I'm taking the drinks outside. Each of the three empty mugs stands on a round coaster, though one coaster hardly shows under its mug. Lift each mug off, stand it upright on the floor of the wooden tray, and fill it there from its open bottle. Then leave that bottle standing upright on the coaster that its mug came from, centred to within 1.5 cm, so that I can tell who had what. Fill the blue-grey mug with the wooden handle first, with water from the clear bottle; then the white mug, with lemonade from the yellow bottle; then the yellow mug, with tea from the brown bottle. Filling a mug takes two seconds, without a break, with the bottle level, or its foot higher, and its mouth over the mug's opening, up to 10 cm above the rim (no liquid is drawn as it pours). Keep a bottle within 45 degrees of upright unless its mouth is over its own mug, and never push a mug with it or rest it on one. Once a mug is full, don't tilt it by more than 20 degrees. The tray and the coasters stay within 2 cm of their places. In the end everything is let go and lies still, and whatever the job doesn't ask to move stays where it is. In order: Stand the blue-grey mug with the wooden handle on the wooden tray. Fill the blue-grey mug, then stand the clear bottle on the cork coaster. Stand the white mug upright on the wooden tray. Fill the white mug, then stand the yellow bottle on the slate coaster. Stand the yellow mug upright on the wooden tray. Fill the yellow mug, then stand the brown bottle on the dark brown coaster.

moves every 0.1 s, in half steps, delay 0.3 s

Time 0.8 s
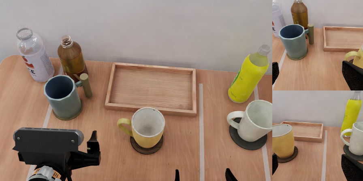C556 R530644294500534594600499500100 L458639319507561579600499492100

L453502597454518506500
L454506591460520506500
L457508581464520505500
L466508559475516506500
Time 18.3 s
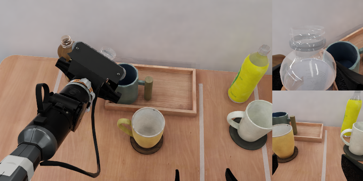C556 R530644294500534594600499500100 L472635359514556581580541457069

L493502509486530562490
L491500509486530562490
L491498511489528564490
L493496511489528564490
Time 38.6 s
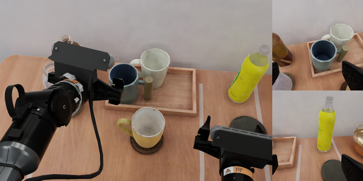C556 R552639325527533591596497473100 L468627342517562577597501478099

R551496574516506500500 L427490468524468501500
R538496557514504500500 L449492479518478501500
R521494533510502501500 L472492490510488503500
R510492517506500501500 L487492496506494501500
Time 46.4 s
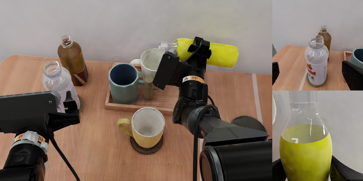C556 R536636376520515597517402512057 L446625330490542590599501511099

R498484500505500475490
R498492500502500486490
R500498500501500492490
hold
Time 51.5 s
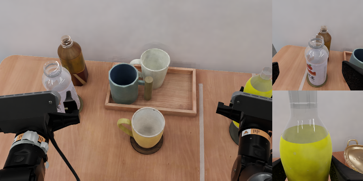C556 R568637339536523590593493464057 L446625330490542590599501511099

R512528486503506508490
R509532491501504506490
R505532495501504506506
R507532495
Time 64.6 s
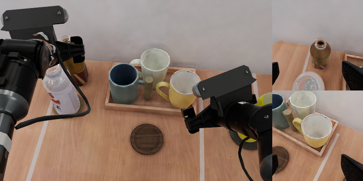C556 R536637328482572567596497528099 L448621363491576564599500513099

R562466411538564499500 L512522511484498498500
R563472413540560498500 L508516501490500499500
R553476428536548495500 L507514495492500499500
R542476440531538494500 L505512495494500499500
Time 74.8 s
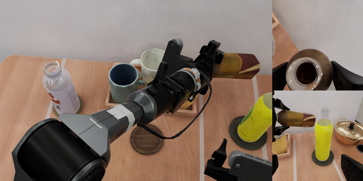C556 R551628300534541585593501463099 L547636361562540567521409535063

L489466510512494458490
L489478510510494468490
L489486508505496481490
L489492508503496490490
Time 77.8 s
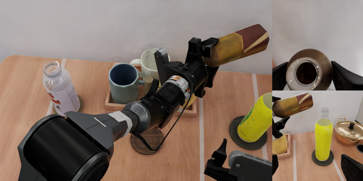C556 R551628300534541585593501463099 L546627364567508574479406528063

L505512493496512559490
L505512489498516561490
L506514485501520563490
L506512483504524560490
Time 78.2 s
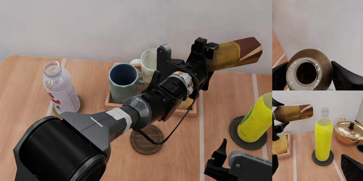C556 R551628300534541585593501463099 L545633364564528572502406534063

L505510481506528560490
L505510481508532559490
L505512479508536559490
L505510479508538557490
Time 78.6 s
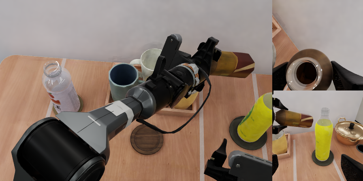C556 R551628300534541585593501463099 L545636363558549565535413534063

L505506477508540555490
L503496475509542553490
L504488473509544551490
L504482471511546551490
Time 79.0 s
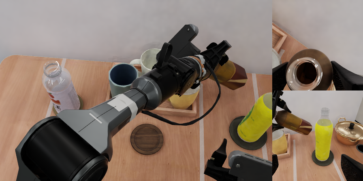C556 R551628300534541585593501463099 L544637361552564557568429518063

L504478469511548549490
L501480449510548545490
L496480430510548541490
L478486400509546537490
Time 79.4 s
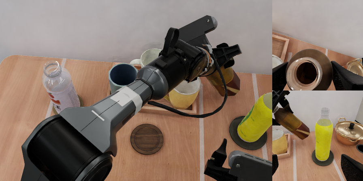C556 R551628300534541585593501463099 L545633359548572550585448495063

L461484378509544533490
L422496386509540535490
L393512402509536539490
L366530424512534543490
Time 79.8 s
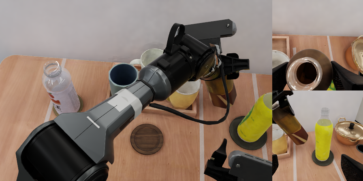C556 R551628300534541585593501463099 L543629347546578543588464471063

L354540438514532542490
L360546455513528539490
L376544463511526535490
L406542475508522527490
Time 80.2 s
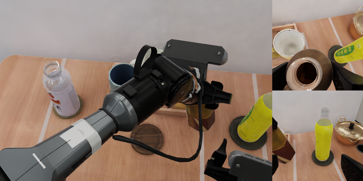C556 R551628300534540585593501463099 L525630333541582541586481452063

L429540480507518523490
L453538484504512516490
L470538486500508512490
L482536488497506508490
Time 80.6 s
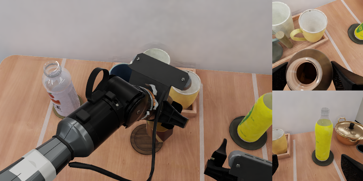C556 R551628300534540585593501463099 L507636330534584542582496442063

L488536489497506506490
L491534491497504506506
L493534491497504506500
L493528491495504507500
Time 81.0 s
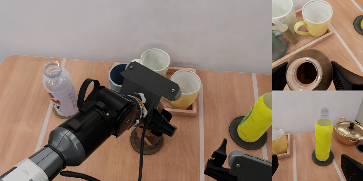C556 R551628300534540585593501463099 L505640329533584543580499440063

L493524491493504507500
L492520489493504509537
L492520489493502509537
L490524485491502509523
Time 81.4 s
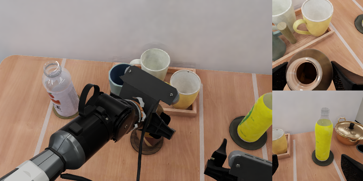C556 R551628300534540585593501463099 L505642329534583544580499440063

L483532480488502512505
L483532480488504512500
L485530482489502512500
L490524485491502509500
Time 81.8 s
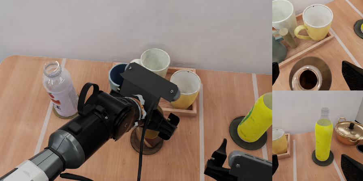C556 R551628300534540585593501463099 L506640331535581546580499440099

L495516491495500505500
L497510496
L500506500
hold
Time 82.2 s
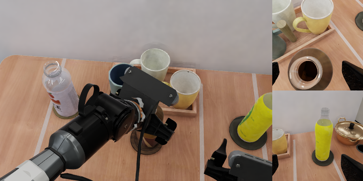C556 R551628300534540585593501463099 L504643328533584543579500439099

hold
hold
hold
L495480491
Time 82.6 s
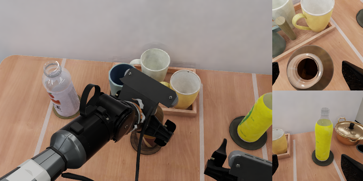C556 R551628300534540585593501463099 L504644328532585542580500440099

L487462482
L477426467
L472394457
L470388458
L470394458
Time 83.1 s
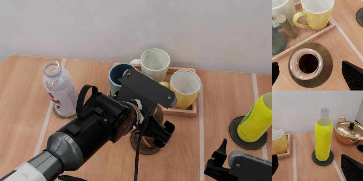C556 R551628300534540585593501463099 L502642326531586541580500440099

L475420463
L480438471
L489462481
L494476489
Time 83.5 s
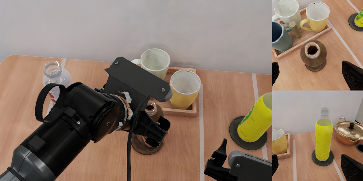C556 R551628300534540585593501463099 L498626320531585542580500440099

L499484494
L499486496
L499486496
L499486496
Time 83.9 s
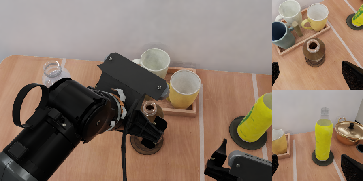C556 R551628300534540585593501463099 L496621318531586541580500440099

L500488498
L500492500
hold
hold
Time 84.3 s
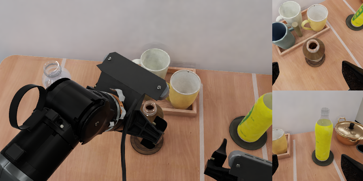C556 R551628300534540585593501463099 L496620318532585542580500440099

hold
hold
hold
hold
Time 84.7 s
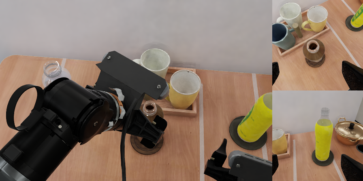C556 R551628300534540585593501463099 L496619318532585542580500440099

hold
hold
hold
hold
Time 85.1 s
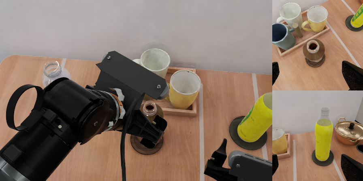C556 R551628300534540585593501463099 L496619318532585542580500440099

hold
hold
hold
hold
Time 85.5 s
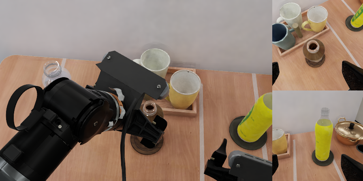C556 R551628300534540585593501463099 L496619318532585542580500440099

done
